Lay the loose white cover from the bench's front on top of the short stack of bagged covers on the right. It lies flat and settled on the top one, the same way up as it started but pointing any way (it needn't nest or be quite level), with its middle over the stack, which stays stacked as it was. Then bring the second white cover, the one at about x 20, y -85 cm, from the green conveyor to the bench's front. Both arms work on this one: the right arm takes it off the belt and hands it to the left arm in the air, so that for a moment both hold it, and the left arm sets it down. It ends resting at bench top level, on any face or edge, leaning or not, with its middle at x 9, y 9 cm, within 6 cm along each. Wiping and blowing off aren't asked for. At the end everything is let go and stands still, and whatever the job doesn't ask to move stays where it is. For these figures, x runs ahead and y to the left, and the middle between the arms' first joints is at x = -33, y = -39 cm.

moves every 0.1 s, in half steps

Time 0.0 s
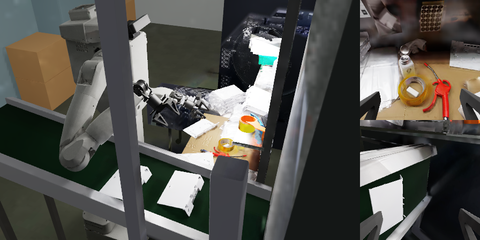C535 R492729576572563471562423486089e383749530 L544794686588536470466503406089e392781734

L501502502503504501500
L505504507503504501500
L509508514506512504500
L511512517508516505500
L517514528514522508495
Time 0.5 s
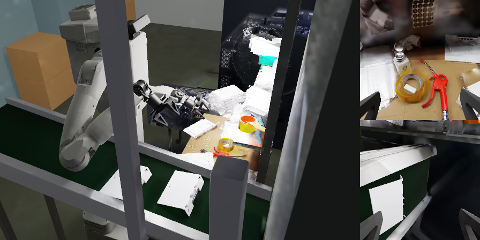C535 R492729576572563471562423486090e383749530 L543795686584539463458505409089e394781739

L519520529516528509495
L522522530519534510493
L522520532520530508500
L519514527515524505500
L520514527513524506500
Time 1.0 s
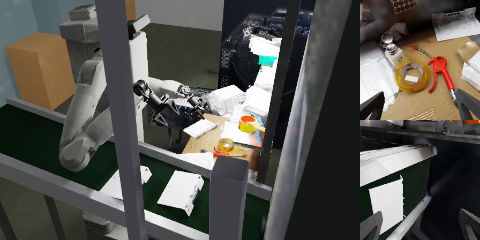C535 R492729576572563471562423486090e383749530 L546801691569552450436512424080e408778761

L516512522511520507500
L520516525514522508500
L518510521511518507500
L520514525513524506491
L516510522510520505491
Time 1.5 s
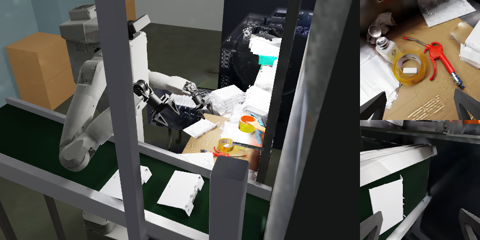C535 R492729576572563471562423486090e383749530 L548807696553563443420513441074e422772776

L517516524514526508495
L519510523513522506500
L524512525515528507500
L523506523512522504500
L525512527515526505500
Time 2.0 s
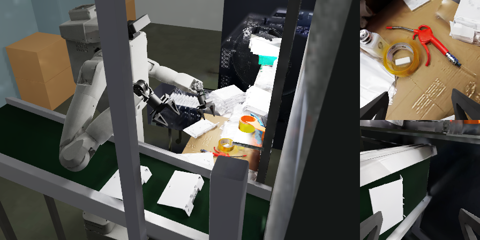C535 R492729576572563471562423486090e383749530 L550811701534572440408511462071e437763787

L521508522510520505500
L526518529516528509491
L529518534520536508491
L533510531517528505495
L542500534516524503496
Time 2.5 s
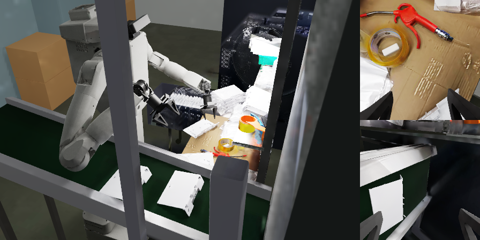C535 R492729576572563471562423486090e383749530 L552818707512582444401506487061e454755793

L532500522511520502500
L521510516511526507500
L527504520510520503500
L529510526512524504500
L531500521510520503500
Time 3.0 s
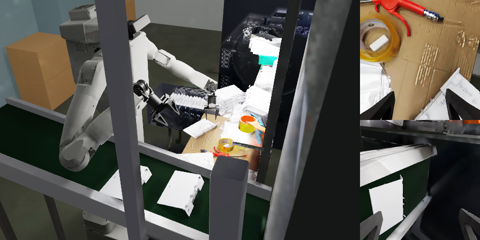C535 R492729576572563471562423486090e383749530 L553822711494587452400499509057e465751792

L534502522512522504500
L528502518510520503500
L529508521512524504491
L527504516510522505491
L534512522515530507495
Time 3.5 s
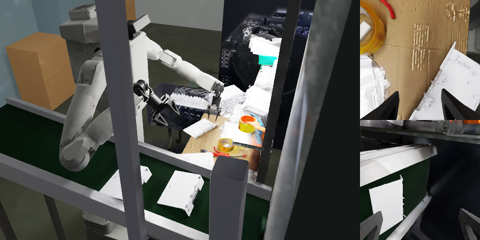C535 R492729576572563471562423486090e383749530 L556827717479591465405489530048e476750788

L535516526517538511500
L540522528521546511500
L538522522519546512492e574504439
L538520522519546512492e574498439
L538516522519542512493e569494443
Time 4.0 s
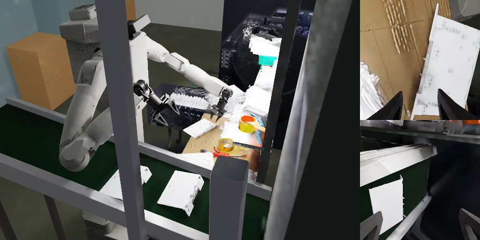C535 R492729576572563471562423486090e383749530 L559834725460591490422472556039e488751778

L541514523519538510500e563494445
L537508514514532508500e553492453
L534504505508524505500
L525498499505514502500
L518500498503508501500
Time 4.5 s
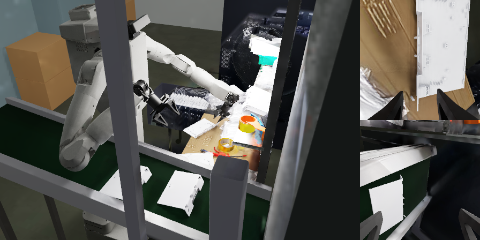C535 R492729576572563471562423486090e383749530 L564836730454588509438461568038e498750770

L511500494e518484498
L506500493e513484502
L510492492
L518486496
L512490498
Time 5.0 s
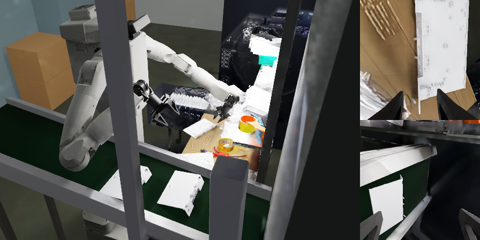C535 R492729576572563471562423486090e383749530 L563838729453588510440460569038e500749769

L508496497
L503498497
L503498497
L503498497
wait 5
L499508504
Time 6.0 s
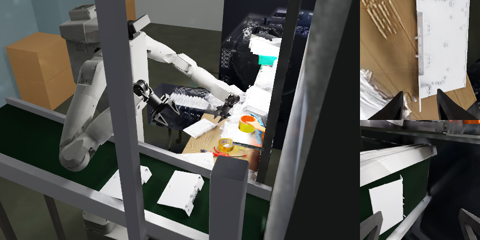C535 R492729576572563471562423486090e383749530 L564837729453588510439460569038e500749769

L501514508
L503530520
L503544525e510496492
L500552523500498500500e513496489
L502548523
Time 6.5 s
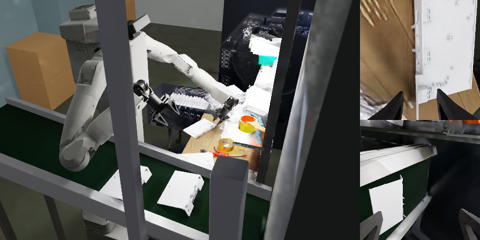C535 R492729576572563471562423486090e383749530 L564847736453588510439459568038e501749767

L502540516
L490540508
L485534499
L482528496
L487518494
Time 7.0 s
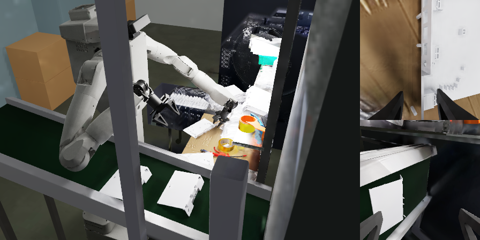C535 R492729576572563471562423486090e383749530 L564853737454588509437461567038e501751765

L494510500e504496501
L496504501500500500463e505492502
L498500501500500500463
L506494498499500498477
L504496501
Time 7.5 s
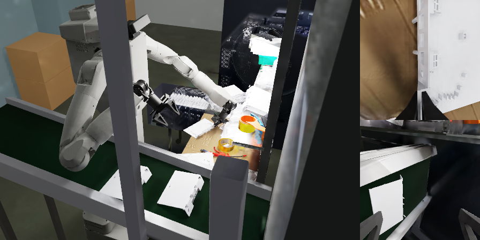C535 R492729576572563471562423486090e383749530 L562855737454588509438461568004e501751765

hold
hold
hold
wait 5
L499492498
L499482496
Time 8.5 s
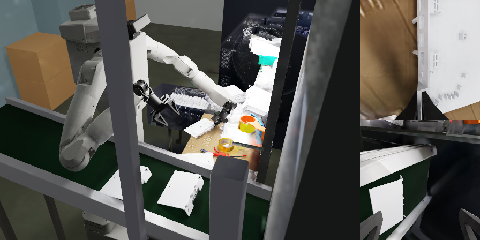C535 R492729576572563471562423486090e383749530 L562854737454588510438460568004e501750766

L497462491500498500497
L498446488
L493432469498492501497
L490426455498486501497
L480426427496482499497e505464530
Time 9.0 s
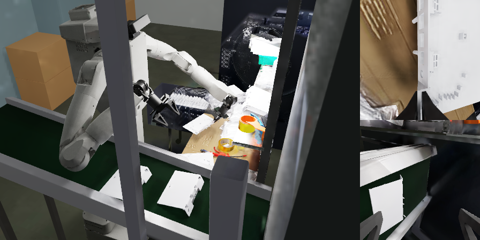C535 R492729576572563471562423486090e383749530 L560840729453588506433460562004e500745772

L473430410496478499497e509466524
L473434391496474499497
L472440378496470499497
L462460363494468502497
L455480355492466503497
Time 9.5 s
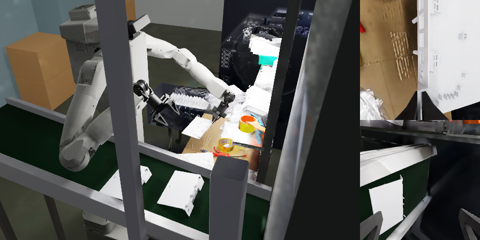C535 R492729576572563471562423486090e383749530 L554825703453588492418461542004e501742774

L453498347492466503497
L446506345492468503497e501540455
L448508353493468505497e498542454
L453502360492470503497
L460500372494472502497
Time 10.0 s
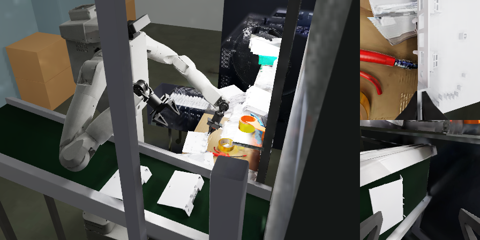C535 R492729576572563471562423486090e383749530 L545826669459588475409462517004e501751764

L458502379495474504497
L460506396495478504497
L464506407495482504497
L469510428495488504497
L477514442494492502497
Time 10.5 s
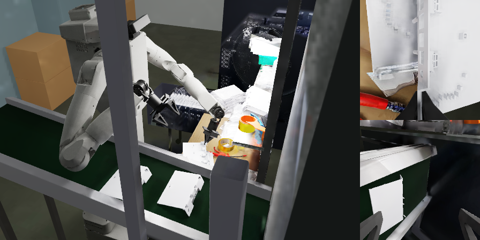C535 R492729576572563471562423486090e383749530 L538827648463587467408462503004e498761754

L482522456496494501497
L484526463
L487526471
L491522476
L495514485
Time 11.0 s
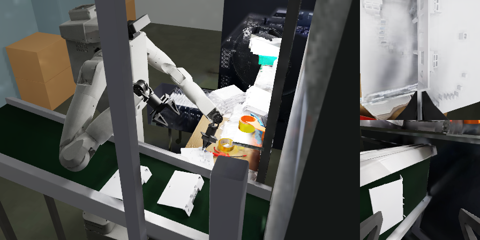C535 R492729576572563471562423486090e383749530 L535832642463586465408461501004e496765749

L497506491
L498502494
L499502496
L499502496
L499502496
L499500496
L499500496
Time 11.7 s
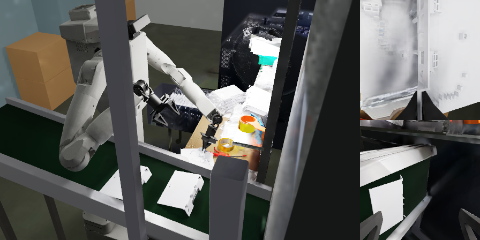C535 R492729576572563471562423486090e383749530 L535833641463586465408461502004e495765749

hold
hold
hold
hold
L500500500500500500533
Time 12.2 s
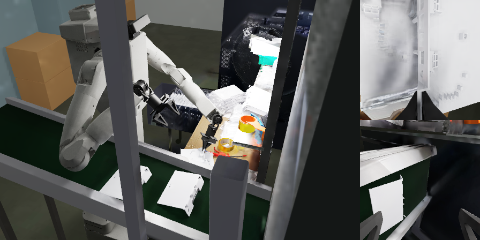C535 R492729576572563471562423486090e383749530 L535832641463586465408461502007e495765748

L500500500500500500533
L500500500500500500525
L500500500500500500506
hold
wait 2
R503500497499498503500 L501496508
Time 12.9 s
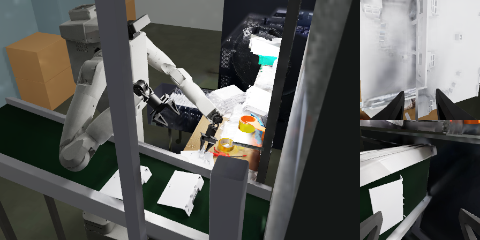C535 R492729576572563471563423486090e383749529 L535832641463586465408461502035e495765749

R505498496497496503500 L502490516
R510498492495490508500 L507478536
R514496486491486512500e518492491 L513468553
R522492479489482517500e524476478 L521450565489500500500
R525490476486478520500 L526436565476500498500
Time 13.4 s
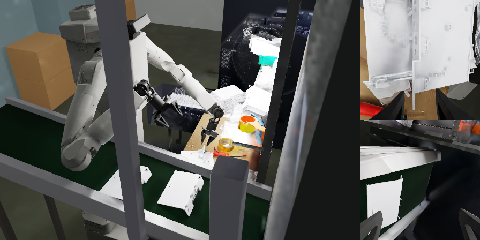C535 R494730574567570476572430499090e386746527 L538823648463583459408461505035e495761757

R531486469482474521500 L523424564463500499500
R533486469481472524500e533424450 L519426563460500500500
R533498469482470528500e530414449 L514422563456502501500
R535498457477466530500e529412451 L516418562453502500500
R536510448472460534500e528424460 L517416558453502500500
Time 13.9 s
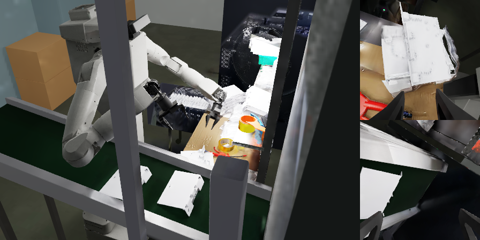C535 R501731568556580480582449528090e393734519 L544800660463559429408468521035e487756773

R537526450473458536500e530440472 L519422557457502499500
R533544452473456537500e528454479 L515432548461502499500
R532552452473458537500 L512440545464502500500
R528562454476460534500 L511450536470502500505
R522566462479464531500e524486496 L512460532477500500505
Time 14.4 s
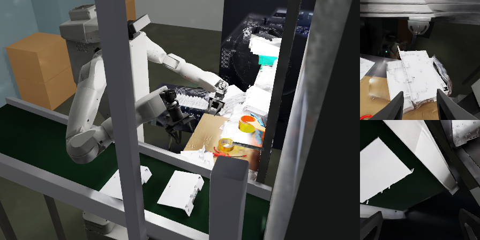C535 R507744557536591478576485564090e399727516 L548782669461533414408478533038e482754780

R516578469481464530500e523484494 L508474523485500499500
R515580467480464533500 L506482517489500500500
R520564461478468527460 L503494509
R519562465482472526460e530494500 L500500506
R515564482486472524469e529488498 L499504504
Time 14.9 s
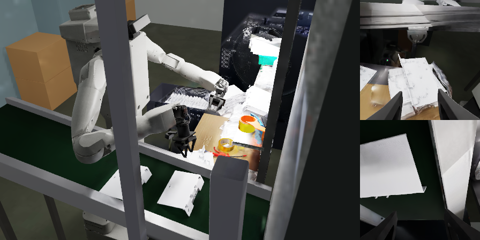C535 R510762550520594471557513581056e404727516 L549778672461526412408480535040e481754781

R513556478487472522489 L501502504
R518536474487480516500
R514530480490484512500
R508526493493488511500e521474492
R505520496496492508500e519462487
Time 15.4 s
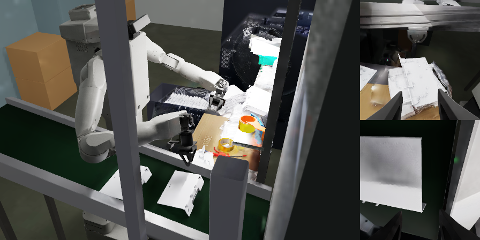C535 R511774547510593466537528588043e409727516 L549779672461527412408480535040e481754781

R508500493e513466489
R513480484
R510484486
R501498496
R498504501
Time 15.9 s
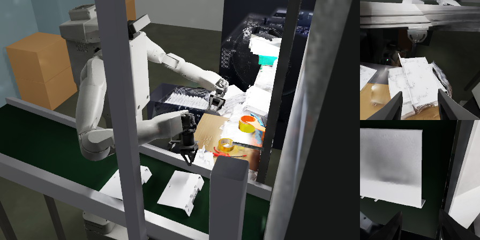C535 R513774547511593465535529589043e411723515 L549779672461527412408480535040e481753781

hold
hold
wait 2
R500506494
R500514489
R500532477497502499500
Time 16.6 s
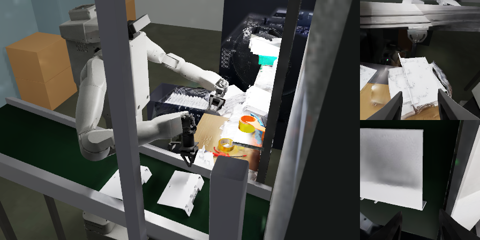C535 R513775546511593465536529589043e411723515 L549779672461527412408480535040e481753781

R499546468e491482493
R497552467e492476490
R500542466
R511510454494502496500
R502508454493500498500
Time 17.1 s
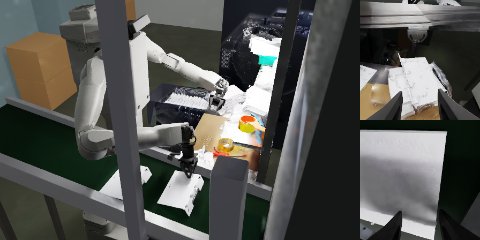C535 R512786538510592463537531588043e409721514 L549779672461527412408480535040e481753781

R492510454491500503500
R489504447487502505500e497478492
R490502455487502505500e499474492
R494498466492502503500
R499496481
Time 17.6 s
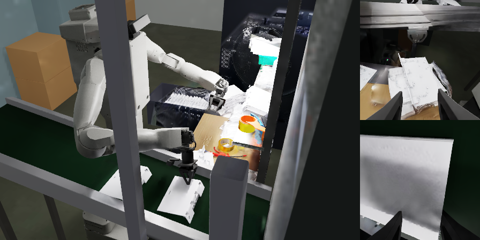C535 R511787528507589455536540584044e408718513 L549779672461527412408480535040e481753781

R500498494
hold
hold
R502500499496500501500
R503500497492500503500
R505504496489498504500
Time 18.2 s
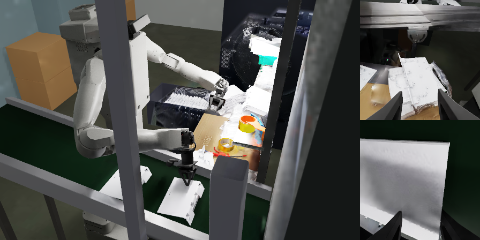C535 R510788526506587452536543583044e409717513 L549779672461527412408480535040e481753781

R508506497487498505500
R508506499485498505500e535488502
R509506501485500505500e537482501
R512502498489500504500
R516498496492500501500
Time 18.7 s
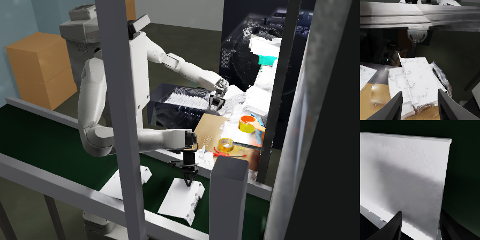C535 R512789525502581442534554577044e415716513 L549779672461527412408480535040e481753781

R506502500
Re508492499
R501500502500500500460e506490498
R499502503501500502460
R500506506504500501466
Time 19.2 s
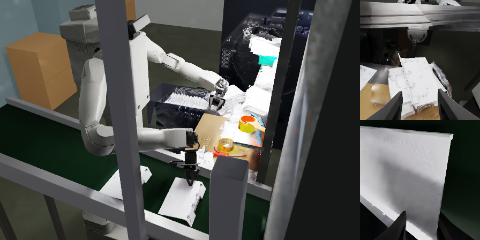C535 R513786524503579438534557575034e416715513 L549779672461527412408480535040e481753781

R495514510504500501468
R495512508504500501468
R496512508504500501468
R496510508
R498508507
R498508507
R498508507
R498508505
R498506505
R498506505
R498508507
R498508505
R498506507
R498506505
R498506507
R498508507
R498498505
R497490503
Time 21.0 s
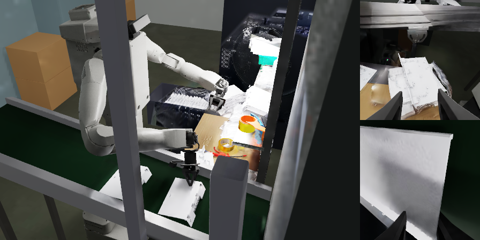C535 R513787524503579438533557575033e416715513 L549779672461527412408480535040e481753781

R497468499504504501490
R501448496506504500490
R503420486503504497490e491454486
R504402475499504496490e487444483
R504382469499504496470
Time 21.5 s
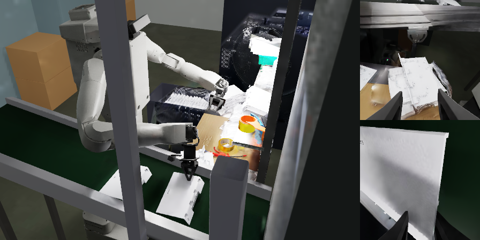C535 R511777525499584446535551579027e414708511 L549779672461527412408480535040e481753781

R510364462499504492473
R508364463499504492477
R501368468502504493481
R498360471505504490484e470434488
R493352470507506489487e466430489
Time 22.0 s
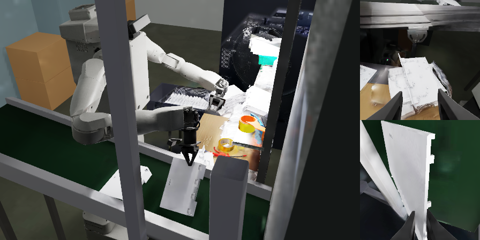C535 R511751521501589454541542581012e409697509 L549779672461527412408480535040e481753781

R495332485513504489488e467426491
R496302495518504485490e466418493
R506310540522500484492e486422497
R516324586528494483495e506428500
R526364625524488485500e531440504
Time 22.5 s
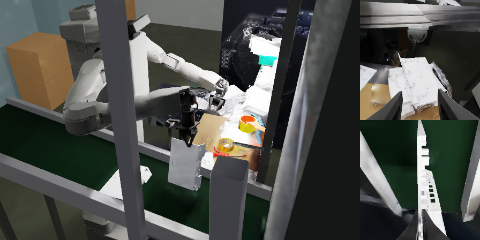C535 R509731528505596471545524586005e405687507 L549779672461527412408480535040e481753781

R535398649520484486500e556450507
R542438651513480489500
R537474631508482493497
R531506619509484495497
R530514617511482494497
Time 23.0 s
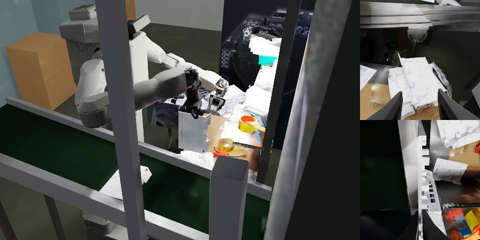C535 R519721570515599500533495594005e421681510 L549779672461527412408480535040e481753781

R527528614512482493497
R528540611514482491497
R524560606514482491497
R520574601512482493497
R517578594512482493497
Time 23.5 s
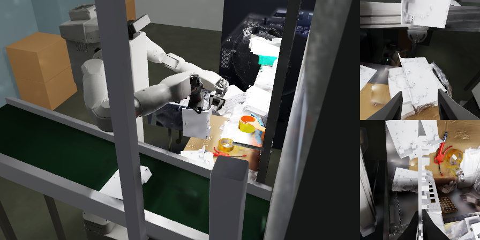C535 R524736601519595525520472594005e434689514 L549779672461527412408480535040e481753781

R519576593512482493497e550574526
R518572585512482493497e544578528
R521572586514484493497e543578531
R518572579512484493497
R513566570509486495497
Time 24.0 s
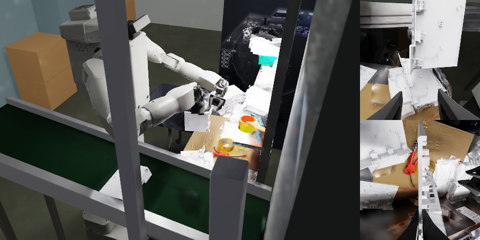C535 R527754625517588545508453588005e443706520 L549779672461527412408480535040e481753781

R513548548502488495497
R516532537502490493497
R517520517497494492497
R514512508495496493497
R513502495491496493497
